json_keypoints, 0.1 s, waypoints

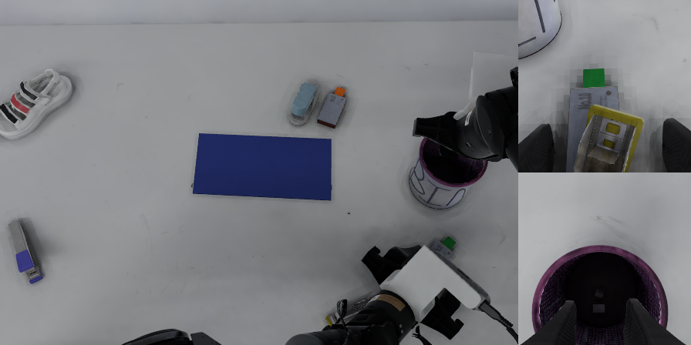R 403 -254 129, 37 -7 -93, -16 -99 1, 25. L 269 -226 15, 59 -59 -55, -71 -71 -1, 58. Camera 1 8 868, 44 0 -90, -1 -100 0
{"right": {"points": [358.4, -246.1, 240.1, 406.5, -231.8, 128.8, 399.3, -276.3, 129.0]}, "left": {"points": [197.2, -155.5, 81.1, 240.9, -253.6, 14.8, 296.2, -198.1, 15.3]}}

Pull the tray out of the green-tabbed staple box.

{"right": {"points": [358.6, -247.6, 240.2, 406.4, -232.0, 128.9, 399.7, -277.1, 129.0]}, "left": {"points": [201.7, -157.0, 81.0, 259.5, -242.8, 16.2, 290.1, -210.9, 16.5]}}
